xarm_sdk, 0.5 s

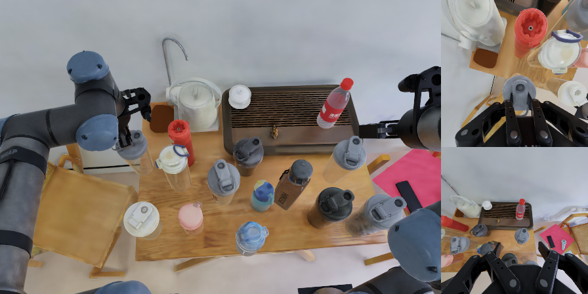R 371 -365 417, 49 -1 -87, 0 -100 1, 88. L 499 247 216, 0 0 -100, -96 -29 0, 34. Camera 63 13 997, 45 -3 -89, -7 -100 0
right.set_servo_cartesian([371.5, -365.0, 417.2, 179.2, -29.3, 0.3])
right.set_gripper_position(850)
left.set_servo_cartesian([499.4, 247.5, 215.9, -179.8, 0.1, -73.0])
left.set_gripper_position(330)

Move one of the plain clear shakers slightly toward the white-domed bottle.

left.set_servo_cartesian([482.2, 224.0, 209.8, -180.0, 0.1, -73.0])
left.set_gripper_position(0)
